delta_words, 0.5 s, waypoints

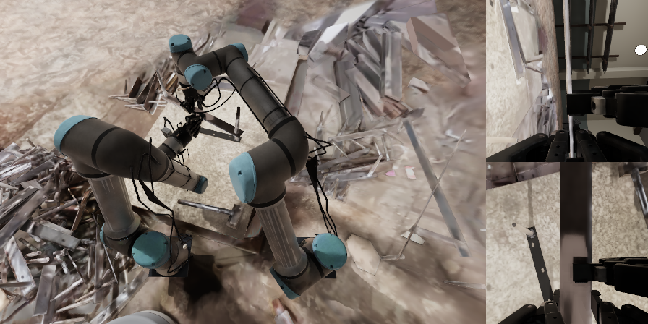R -222 721 673, -3 100 -2, -54 -4 -84, 42. L -196 727 646, 54 3 84, 3 -100 2, 7. Camera 1077, -2 87 49, 100 2 0

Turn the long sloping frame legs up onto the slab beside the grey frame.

R right 4 down 3 away 1 tipaway 1 ccw 2 tipright 2 close 40 L right 3 up 1 away 6 tipaway 2 ccw 3 tipright 1 close 6
